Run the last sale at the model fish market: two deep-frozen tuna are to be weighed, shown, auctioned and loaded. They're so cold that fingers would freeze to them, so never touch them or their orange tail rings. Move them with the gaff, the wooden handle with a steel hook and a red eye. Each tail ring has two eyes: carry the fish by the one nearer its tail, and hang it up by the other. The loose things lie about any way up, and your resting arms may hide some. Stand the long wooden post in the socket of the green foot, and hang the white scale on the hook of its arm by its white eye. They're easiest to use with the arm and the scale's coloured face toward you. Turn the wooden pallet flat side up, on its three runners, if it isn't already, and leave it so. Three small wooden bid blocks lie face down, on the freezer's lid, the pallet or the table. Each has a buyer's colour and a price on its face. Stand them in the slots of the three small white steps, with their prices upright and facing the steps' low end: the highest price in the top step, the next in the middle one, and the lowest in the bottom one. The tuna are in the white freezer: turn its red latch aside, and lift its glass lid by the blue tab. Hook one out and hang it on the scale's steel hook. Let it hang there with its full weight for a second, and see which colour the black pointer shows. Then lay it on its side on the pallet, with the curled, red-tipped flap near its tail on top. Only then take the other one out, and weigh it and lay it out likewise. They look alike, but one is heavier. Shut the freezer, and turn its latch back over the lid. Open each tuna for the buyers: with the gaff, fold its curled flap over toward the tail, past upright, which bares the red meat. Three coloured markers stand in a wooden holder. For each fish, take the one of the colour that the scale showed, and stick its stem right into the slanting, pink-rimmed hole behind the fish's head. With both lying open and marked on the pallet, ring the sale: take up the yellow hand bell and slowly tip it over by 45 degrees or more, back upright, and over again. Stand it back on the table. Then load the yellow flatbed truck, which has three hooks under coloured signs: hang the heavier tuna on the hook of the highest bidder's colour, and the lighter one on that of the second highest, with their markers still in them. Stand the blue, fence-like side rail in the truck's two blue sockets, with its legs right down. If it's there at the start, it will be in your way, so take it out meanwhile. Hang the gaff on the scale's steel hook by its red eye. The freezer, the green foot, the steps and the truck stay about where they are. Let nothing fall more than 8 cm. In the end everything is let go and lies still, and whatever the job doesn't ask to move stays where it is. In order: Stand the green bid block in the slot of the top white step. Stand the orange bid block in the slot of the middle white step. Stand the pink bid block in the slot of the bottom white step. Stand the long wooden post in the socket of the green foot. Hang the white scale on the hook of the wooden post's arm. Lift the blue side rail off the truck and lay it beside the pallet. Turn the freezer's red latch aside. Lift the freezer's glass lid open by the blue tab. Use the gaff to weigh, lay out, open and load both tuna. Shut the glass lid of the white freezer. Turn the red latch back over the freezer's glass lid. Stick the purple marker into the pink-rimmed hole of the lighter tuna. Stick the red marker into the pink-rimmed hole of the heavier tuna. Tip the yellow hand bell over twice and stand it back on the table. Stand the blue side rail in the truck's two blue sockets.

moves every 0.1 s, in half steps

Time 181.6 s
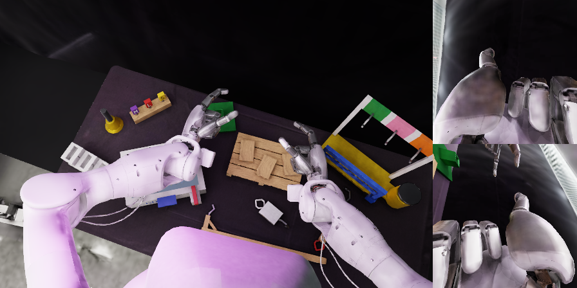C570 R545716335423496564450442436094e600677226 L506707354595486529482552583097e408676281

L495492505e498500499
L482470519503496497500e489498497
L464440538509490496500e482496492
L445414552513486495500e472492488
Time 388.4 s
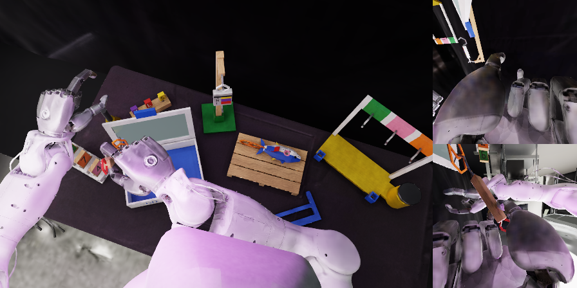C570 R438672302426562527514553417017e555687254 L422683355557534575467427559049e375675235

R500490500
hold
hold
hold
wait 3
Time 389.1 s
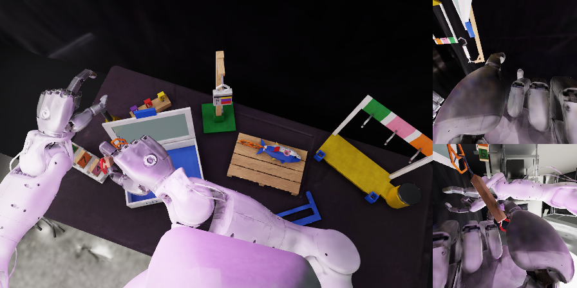C570 R438671302426562527514553417017e554687254 L422683355557534575467427559049e375675235

R511500503
R524500505
R524500505
R522500507500502500490
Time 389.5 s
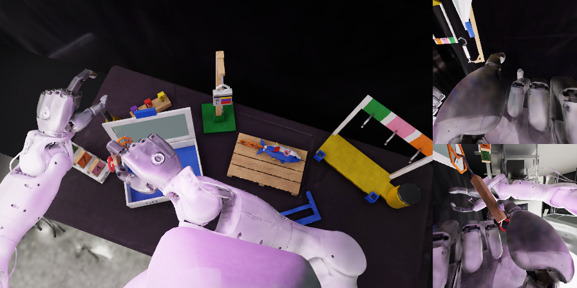C570 R442671303426562527514554417017e558687253 L422683355557534575467427559049e375675235

R524500507
R522500505
R522500505500502498490
R526500504
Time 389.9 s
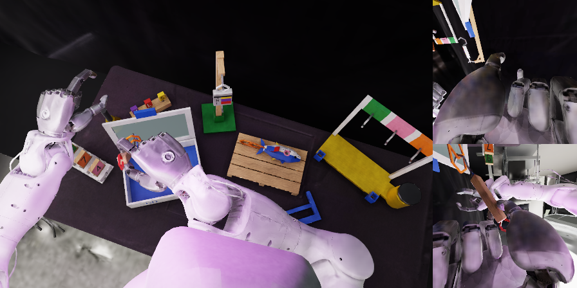C570 R447671304427562528513553416017e562687252 L422683355557534575467427559049e375675235

R524500505
R524500507e512510489
R526500506498502500490e511512487
R526500506
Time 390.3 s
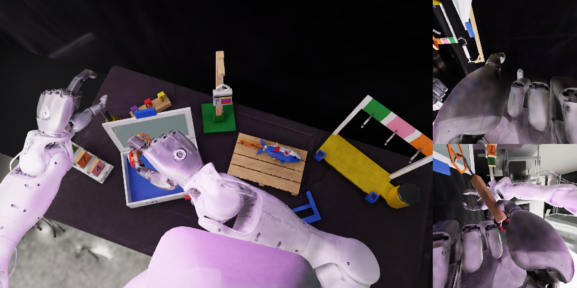C570 R453670306427562528512553416017e565688250 L422683355557534575467427559049e375675235

R515500503
R515502503
R524500505
R517500504
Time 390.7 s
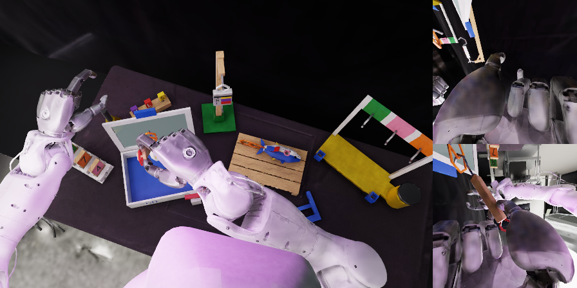C570 R457670306427562528512553416017e568688248 L422683355557534575467427559049e375675235

R517500504500502500490
R524500505e507510488
R517502504e503510489
R517500504498502499490
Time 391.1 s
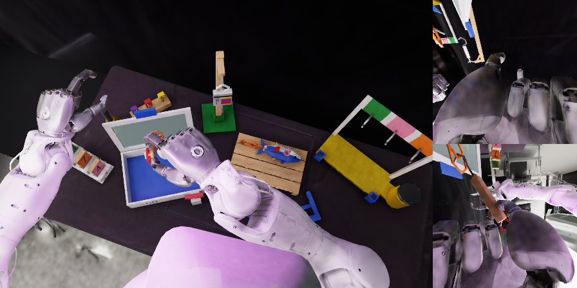C570 R461670307428563529511552415017e570690246 L422683355557534575467427559049e375675235

R524500507
R529500508
R517500502
R515500503
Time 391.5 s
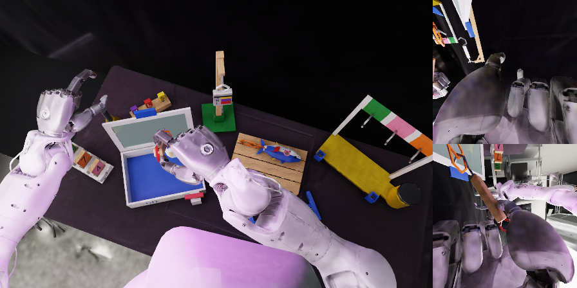C570 R465670308428563529511552415017e573689245 L422683355557534575467427559049e375675235

R522500505
R526500506500502500490
R515500505
R515500505
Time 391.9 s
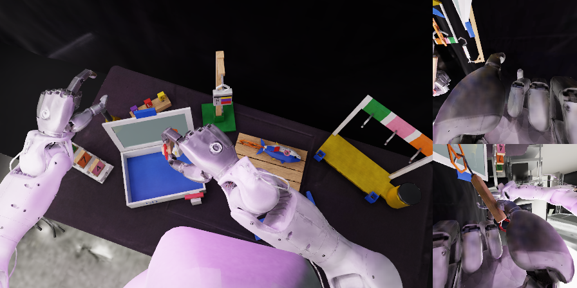C570 R470670310428563530510552415017e576689243 L422683355557534575467427559049e375675235

R524500505
R528500506498502500490
R515500503
R515500503
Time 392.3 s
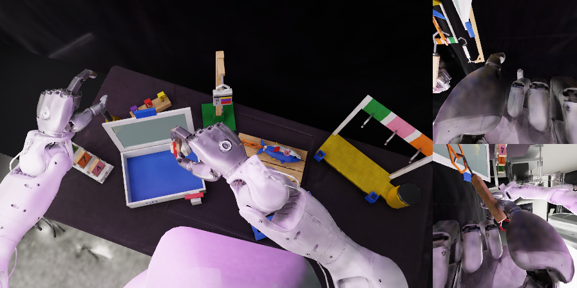C570 R475670311428563530509551415017e579689242 L422683355557534575467427559049e375675235

R524500505
R526502506
R515502505
R515500505500502500490
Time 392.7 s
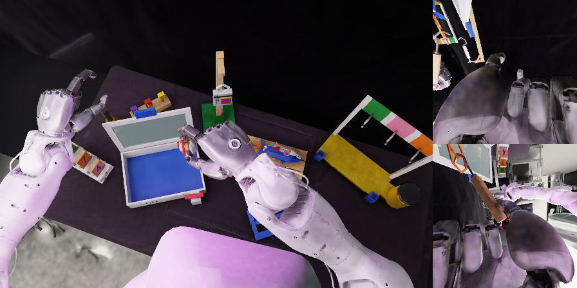C570 R479670311428563530509551415017e581688240 L422683355557534575467427559049e375675235

R524498505
R517500504
R517500504498502500490
R524498505
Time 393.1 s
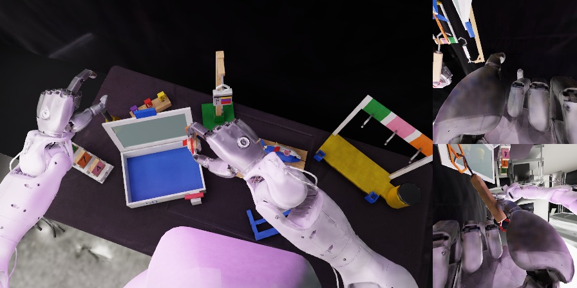C570 R483670312429563530508551414017e583688238 L422683355557534575467427559049e375675235

R517500504
R517500504
R524500505
R528500506500502498490
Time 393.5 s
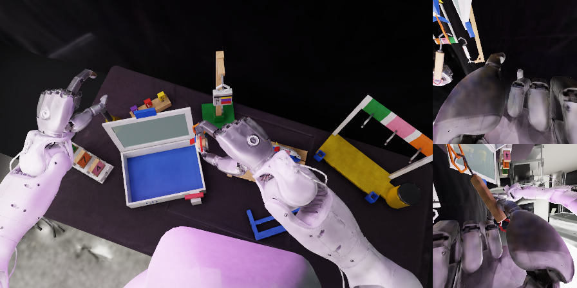C570 R488670314429564531508550414017e586687236 L422683355557534575467427559049e375675235

R517500504
R515500503
R519500504
R522500505
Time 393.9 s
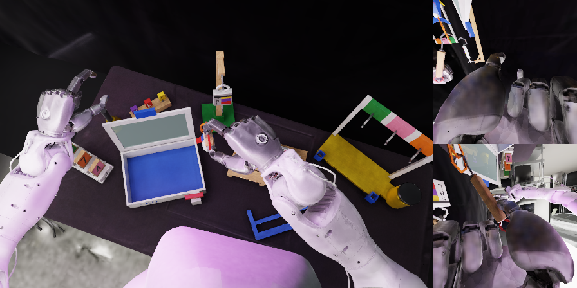C570 R492670314430564531508550414017e588686235 L422683355557534575467427559049e375675235

R515500505498502500490
R514500505
R515500503
R515500503
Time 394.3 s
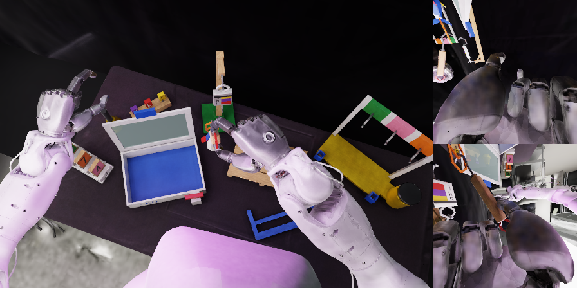C570 R496670315430564531507550413017e590686234 L422683355557534575467427559049e375675235

R513502503
R511502503
R507500502
R506498501
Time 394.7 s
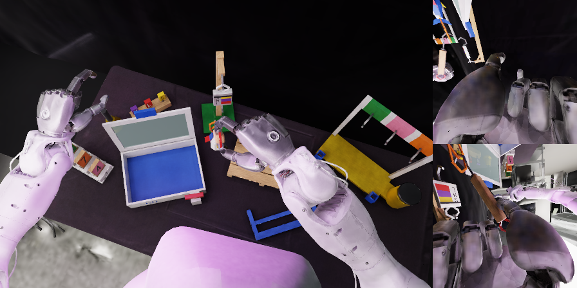C570 R498670316430564531507549413017e590685233 L422683355557534575467427559049e375675235

R509498502
R509500502
R507500502
R506500501
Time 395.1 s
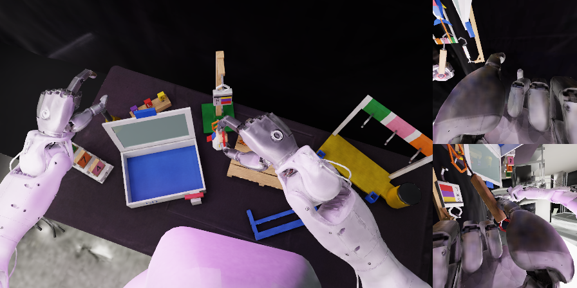C570 R500670316430564531507549413017e591685232 L422683355557534575467427559049e375675235

R506498501500502500490
R504498501
R506500501
R507500502
